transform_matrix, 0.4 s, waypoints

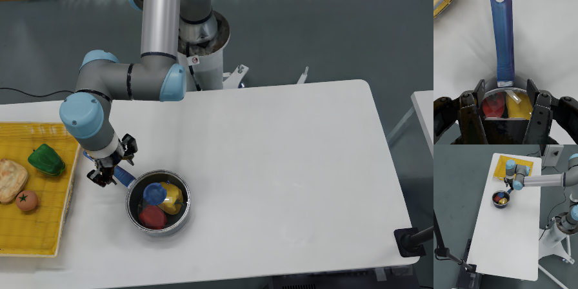R 640 122 134, 0 0 -100, -98 18 0, 63. Camera 841 521 1020, -39 -21 -90, -44 90 -2
matrix: -0.184 -0.983 -0.002 0.640 -0.983 0.184 0.000 0.122 0.001 0.002 -1.000 0.134; gripper: 0.063

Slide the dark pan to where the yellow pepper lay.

matrix: -0.184 -0.983 -0.002 0.641 -0.983 0.184 -0.001 0.123 0.001 0.002 -1.000 0.069; gripper: 0.064
